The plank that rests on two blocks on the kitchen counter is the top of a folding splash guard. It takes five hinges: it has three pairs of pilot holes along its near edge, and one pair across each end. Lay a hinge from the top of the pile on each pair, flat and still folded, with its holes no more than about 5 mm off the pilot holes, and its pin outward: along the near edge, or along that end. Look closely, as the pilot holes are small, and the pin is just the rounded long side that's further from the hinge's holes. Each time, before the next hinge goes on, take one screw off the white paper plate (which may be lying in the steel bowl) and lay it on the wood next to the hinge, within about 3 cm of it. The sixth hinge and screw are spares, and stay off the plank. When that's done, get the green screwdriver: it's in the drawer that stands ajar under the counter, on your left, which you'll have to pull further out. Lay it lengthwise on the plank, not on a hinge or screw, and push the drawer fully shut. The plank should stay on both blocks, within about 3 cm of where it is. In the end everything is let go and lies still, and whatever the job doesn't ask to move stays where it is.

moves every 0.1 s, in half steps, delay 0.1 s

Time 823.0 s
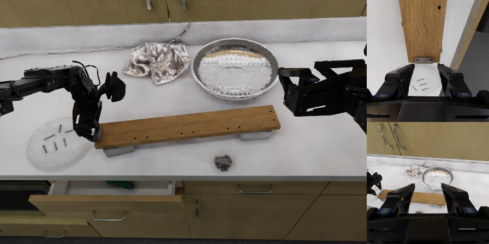C552 R544584345474529592596506526065 L424658369498600496511496401053

R474522508487494502500 L432468521507484500500
R477522509486496500500 L434474521507482500491
R476530507481496501500 L430478522507480500491
R470540506477496502500 L417480524504476499495
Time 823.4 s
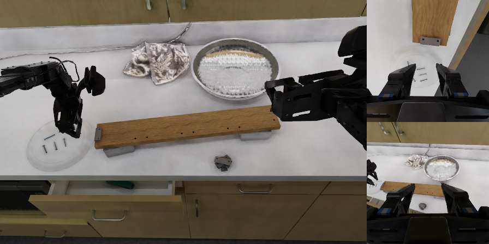C552 R540593345471541586596510527065 L412655371498600497521497402046

R477522506486496500500 L428488516503480501500
R480522506486498500500 L428496511502480499491
R479526508481500501500 L424496514502478499491
R473536507476500500500 L417496517502474499495
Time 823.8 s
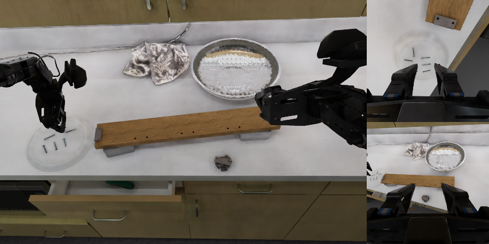C552 R537601345471553579596514525065 L400654373499600497533498405037

R477520506484498501500 L430494512503480501500
R480522506484500501500 L430506512503480501493
R479528508480502502500 L429518513503478501493
R477534506477502502500 L429522513502478499500
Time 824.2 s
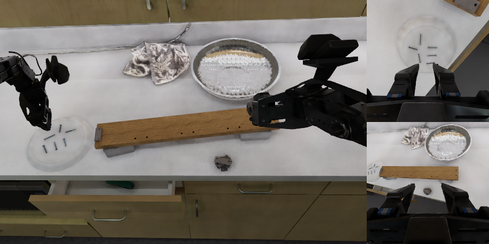C552 R534610344472565571596517522065 L388655374499600497544498410031

R472544505470504499500 L440532508502482499500
R470552506463508499500 L460544506503488501500
R469556507462510497500 L480538506
R470554509462512497500 L491524508
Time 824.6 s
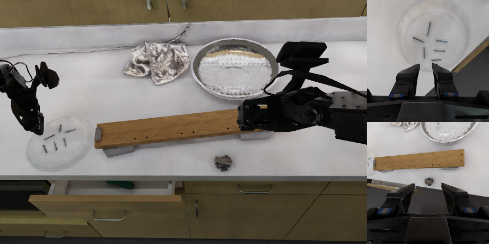C552 R530621343476580555597521513065 L380662374500600497552497415029

R469550512463514496500 L490508510
R468546513463516496500 L492500510
R465542517467518494500 L492496510
R468540520465518492500 L493494507
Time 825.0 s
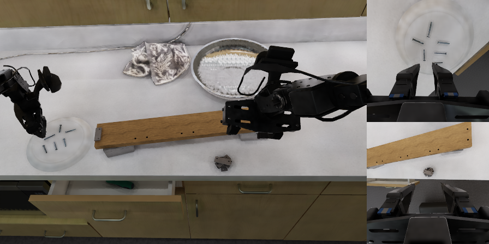C552 R526633343483592534598519496065 L380665374500600497552498415029

R466538524467520491500 L493494507
R465538527470524492500 L493494505
R464542532478520493500 L495496503
R464546540487514495500 L494496502
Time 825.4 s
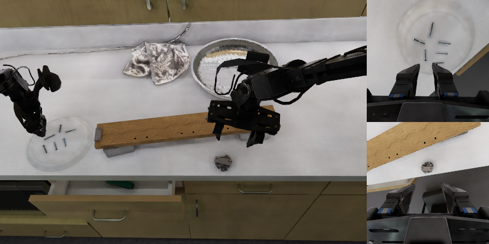C552 R521644345493599514597510478065 L379665375499600498552498415029

R464544542491510497500 L497498502
R471524535496506498500
R483518521499502498500
R488516511499500498500
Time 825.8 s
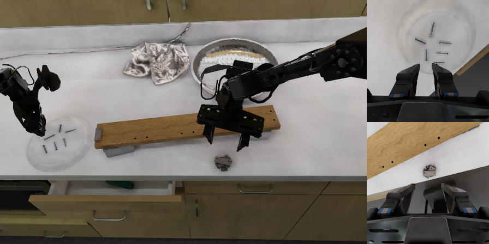C552 R518654349497600505596504471065 L379664375499600498553499415029

R491516508499498498500
R492510510500498500500
R492504510500498500500
R491498511
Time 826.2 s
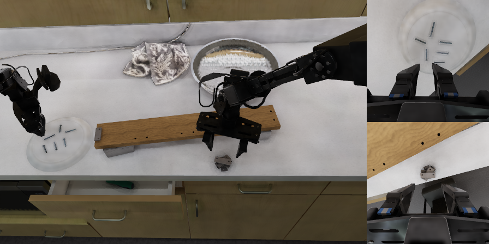C552 R518661348500600501595501470065 L379664375499600498553499415029

R491494511
R489492512503498501500
R490492514
R491494511503498501500
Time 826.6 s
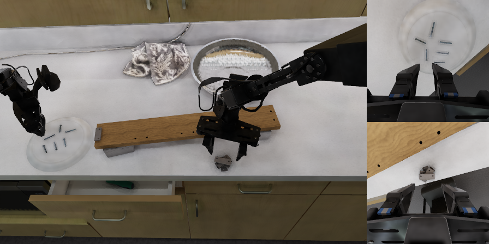C552 R518664347501600499595499470065 L379664375499600498553499415029

R489488512
R489482515
R489478515506498501500
R489478515507498503500
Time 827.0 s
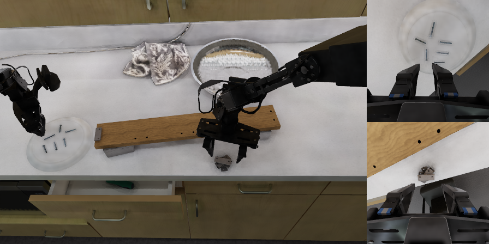C552 R518666347501600498595498470065 L379664375499600498553499415029

R489478515505498504500
R489478515505498504500
R490478514507498503500
R492480510
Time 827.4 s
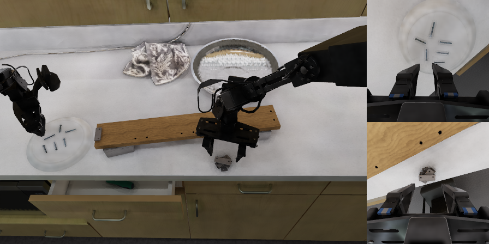C552 R518666348501600498595498470065 L379664375499600498553499415029

R492482510
R496490505
R498494504
hold
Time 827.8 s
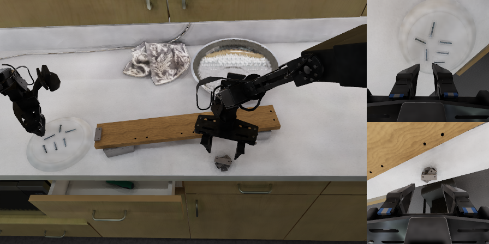C552 R517664349500600500596500471065 L379664375499600498553499415029

hold
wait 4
R503512501 L507508503499500498491
R506524501 L515516507499500498491
R506534498497498499500 L515524504500500500491
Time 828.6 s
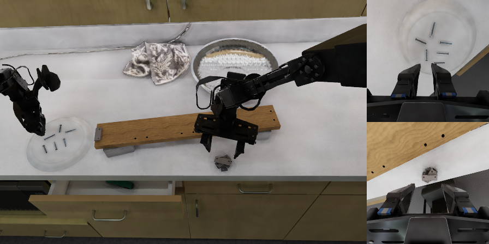C552 R517663349500600501596500471065 L379665375499600498553499415025

R510544493 L513526505500500500495
R509544492 L513524505
R509542492 L512522504
R510536493 L512518506
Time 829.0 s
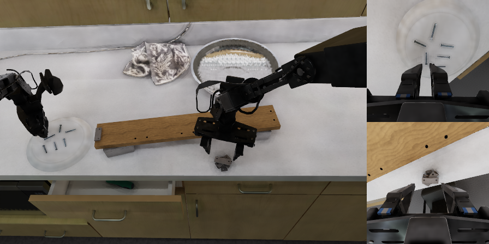C552 R517667350500600502596501472065 L379669375500600498554498416016

R510534493 L509514506
R510532493 L511508505
R510532493 L511504505
R510526493 L511500505
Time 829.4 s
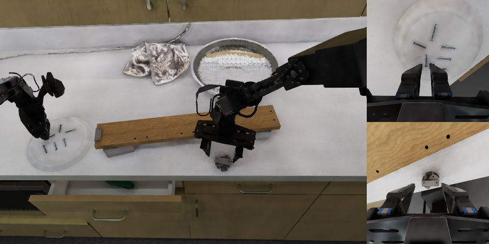C552 R517670350500600502596501472065 L379672376500600498554498416016

R509522492 L509502503
R509518492 L511500505
R510518490 L509502503
R510518490 L508500504
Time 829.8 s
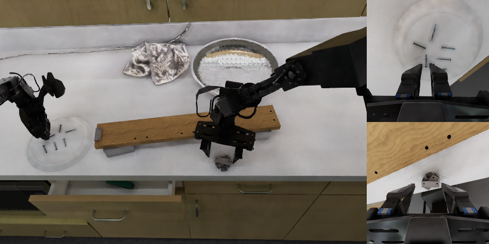C552 R517671350500600502596501472065 L380672376500600498554498416016

R510518490 L505500504
R508512494 L501504502
R507508495 L500508500
R504504499 L500512500
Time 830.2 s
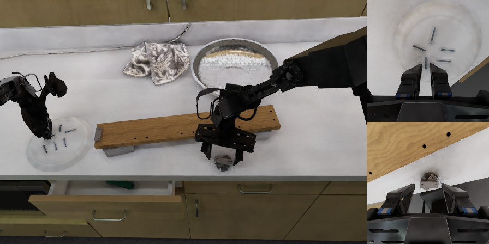C552 R517673349500600500596500472065 L381672376500600498553499415016

L500510500
L500506500
hold
hold
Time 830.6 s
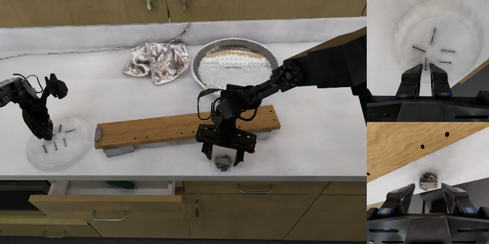C552 R518673349500600500596500472065 L381673376500600498553499415016

hold
hold
hold
L502504499
L499504498
hold
hold
L501504497
hold
L501504497
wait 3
L502500499
L502498499
L499498498498500501492
L501498497498500501492
hold
L502500496
L502500496
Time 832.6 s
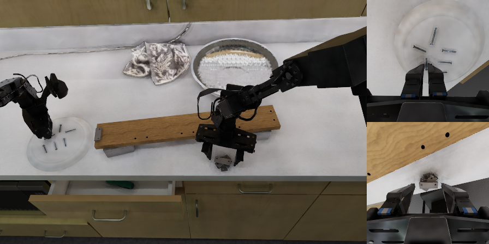C552 R518673349500600500596500472065 L380673377499600499553499415007

hold
L501500497500500500493
L501500497500500500493
hold
hold
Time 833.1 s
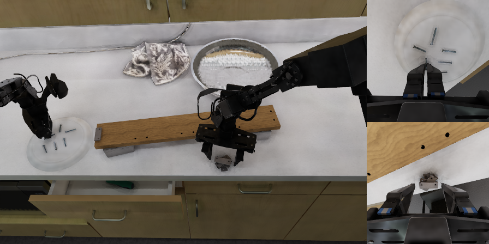C552 R518673349500600500596500472065 L380673377499600499553499415003

hold
L501476497
L501454497
L510412500
L518376509504502499498
L540384511507504500498
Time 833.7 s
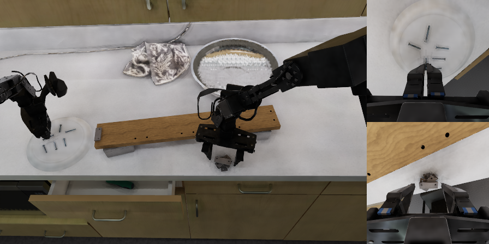C552 R518673349500600500596500472065 L382668374500600495553496415003

L561414507506504501498
L574438502506504501498
L580456500506504501498
L579464501506504501498
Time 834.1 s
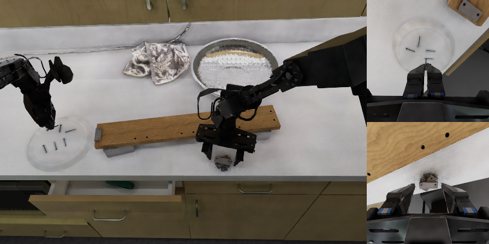C552 R518673349500600500596500472065 L393656373500600495552496414003

L576472501506504501498
L548474503506502501498
L549476505507502500498
L559478501507502500498
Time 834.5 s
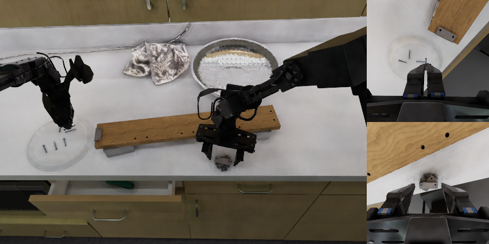C552 R518673349500600500596500472065 L405655372500600495549496413003

L562478501506502501498
L574478502506504501498
L579480501506506501498
L572480501507504500498
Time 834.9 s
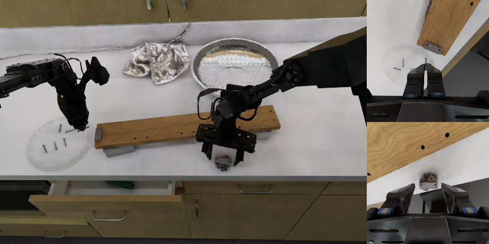C552 R518673349500600500596500472065 L418655369500600495548496413003

L564480502507504500498
L551484503507502500498
L544488504
L532496507
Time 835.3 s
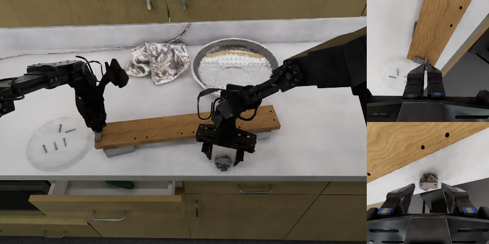C552 R518673349500600500596500472065 L429655368499600496547496412003

L521502510
L510502510
L503508505
L501514504
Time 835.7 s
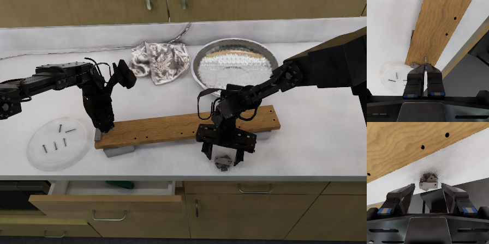C552 R518673349500600500596500472065 L433655368500600498546498411003

L502514503
L499516503
L499518503
L499514503
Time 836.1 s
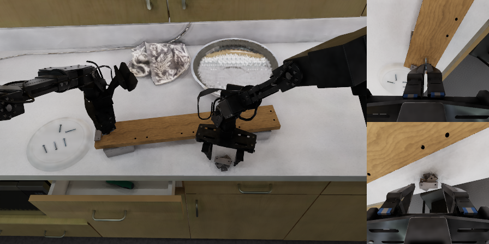C552 R518673349500600500596500472065 L433658368500600498547498412003

L499512503
L499512503
L498510504
L499504506
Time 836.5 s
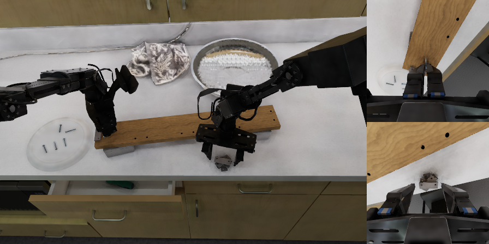C552 R518673349500600500596500472065 L433660368500600498547498412003

L499502506
L499500506
L499498506
L499498506
L499498506
L499498506
L499498503
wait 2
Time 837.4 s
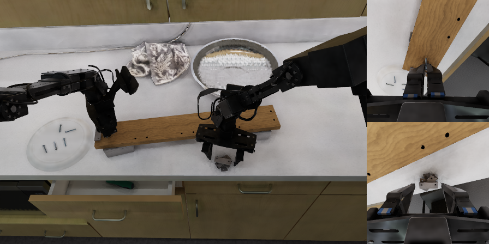C552 R518673349500600500596500472065 L433661368500600498546499411003

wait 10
R502500499500500500469 L498500501500500500514
R501500497500500500469 L500500500500500500505
R500500500500500500482
R500500500500500500490
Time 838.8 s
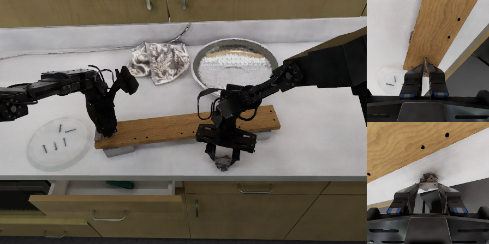C552 R518673349500600500596500472046 L433661368500600498546499411007

R500500500500500500490
R500500500500500500490
hold
L500500500500500500507
L500500500500500500507
L497476502
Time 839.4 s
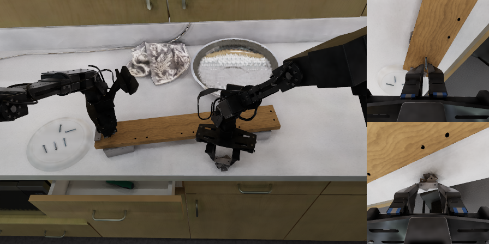C552 R518673349500600500596500472046 L433661368500600498546499411009

L492454503
R500486500 L465448517500502500500
R500470500 L440452532503504501500
R500458500 L419462537504506499500
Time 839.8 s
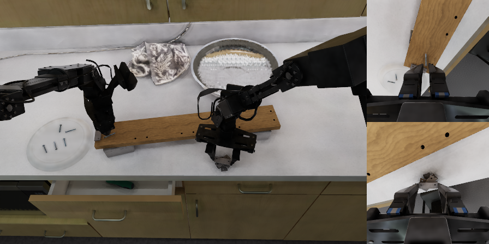C552 R518673349501600500596499472046 L432656369499600496545497411011

R498460504 L436474527
R493448505503498501490 L438486523502502499508
R489430505503494501490 L436494527500506500508
R485414506504492502490 L426498530500508500505
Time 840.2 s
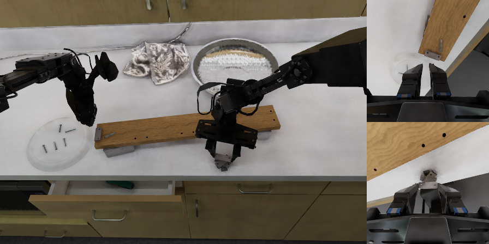C552 R518667349501600499596499472046 L420652374499600498542499409016

R485434503504492502490 L437502522
R463448506504490502490 L434502521500504500505
R441456509504486502490 L431506524500508500505
R420450519505482504490 L422506528500508500500
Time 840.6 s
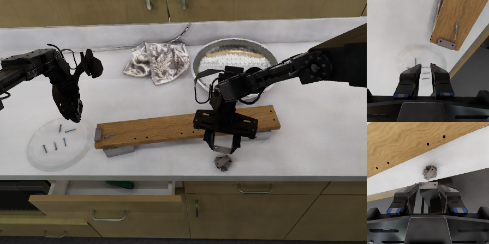C552 R515658349501600499597499475046 L410653378499600498538499408022

R438460519508486504490 L438504519
R435472518507486503490 L455528512500504500500
R426480523505484504490 L471554511500508500500
R413486522505482504490 L475570513500508500500
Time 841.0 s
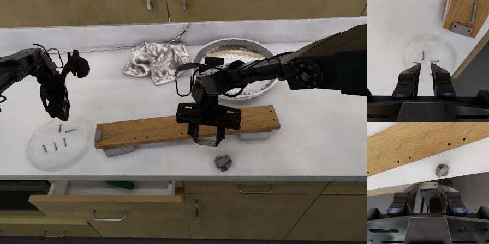C552 R505653352499600502599501483046 L400656382499600498535499406023

R408492518504480502490 L480560509
R405496517504480502490 L482548505
R406496519504482502490 L488540504
R407494521506482501490 L491528504
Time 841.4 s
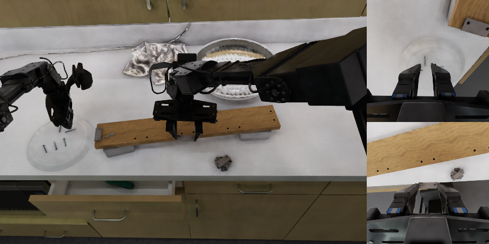C552 R491653355498600503600502493046 L399667383499600498532498405023

R407494521507482503490 L493520500
R409492520507480503490 L492514503
R412492520505482504490 L492506503
R419490517504486502490 L493502500
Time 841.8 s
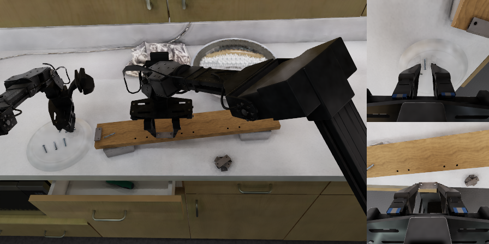C552 R477653359497600504600503503046 L399670383499600498532498405023

R433490515504490502490 L492498503
R440488512504492502490 L492498503
R455488509504494502490 L491498501
R463490506504496502490 L493500500
